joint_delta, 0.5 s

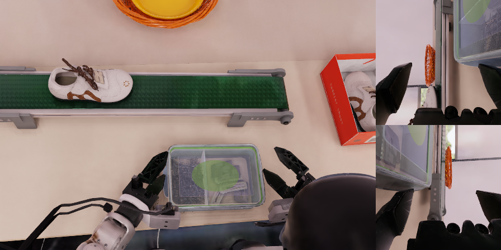R joints 4 -55 39 -20 -49 3 -17, 245 -83 101, 78 59 -18, 21 1 98, 82. L joints 20 50 -6 -13 51 -24 14, 234 144 102, 81 -55 -18, -21 0 -98, 81. Camera -3 195 852, 40 -13 -91, -4 -99 12

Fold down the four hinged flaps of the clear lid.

R493531530579482473454501 L470481461572539484549501
